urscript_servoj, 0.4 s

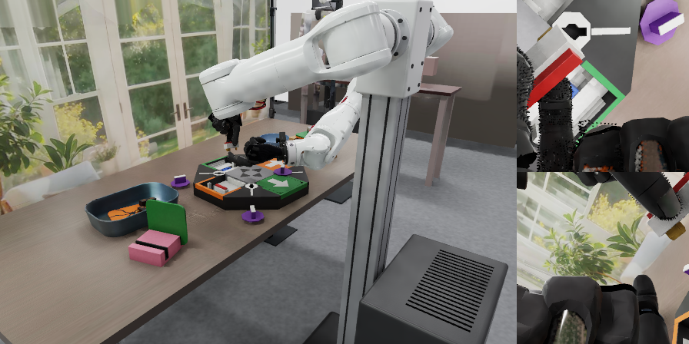R joints -44 -61 -17 -93 -159 8 47, 435 31 147, 97 -23 -11, -24 -96 -14, 61, tips -30 -116 199, -12 -184 200, 0 -131 118, 8 -123 102, 20 -127 101. L joints 22 -71 -7 -82 46 15 -62, 492 16 144, -37 18 -91, 92 -9 -39, 14, tips -24 147 188, -8 157 178, -19 132 96, -3 134 89, 8 132 78. Camera -325 938 550, 56 -73 -38, -79 -61 0
servoj([-0.7752, -1.0695, -0.3020, -1.6233, -2.7701, 0.1326, 0.8126]) # right
rq_move(77) # right
set_thumb([-0.030, -0.116, 0.199]) # right
set_index([-0.012, -0.184, 0.200]) # right
set_middle([0.000, -0.131, 0.118]) # right
set_ring([0.008, -0.123, 0.102]) # right
set_little([0.020, -0.127, 0.101]) # right
servoj([0.3924, -1.2457, -0.1182, -1.4247, 0.8020, 0.2637, -1.0896]) # left
rq_move(215) # left
set_thumb([-0.024, 0.147, 0.188]) # left
set_index([-0.008, 0.157, 0.178]) # left
set_middle([-0.019, 0.132, 0.096]) # left
set_ring([-0.003, 0.134, 0.089]) # left
set_little([0.008, 0.132, 0.078]) # left

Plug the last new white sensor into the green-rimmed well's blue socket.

servoj([-0.7803, -1.0426, -0.3807, -1.6548, -2.7919, 0.1527, 0.8829]) # right
rq_move(72) # right
servoj([0.5377, -1.1647, -0.0831, -1.4523, 0.9758, 0.4416, -0.7572]) # left
rq_move(255) # left
set_index([-0.009, 0.157, 0.178]) # left
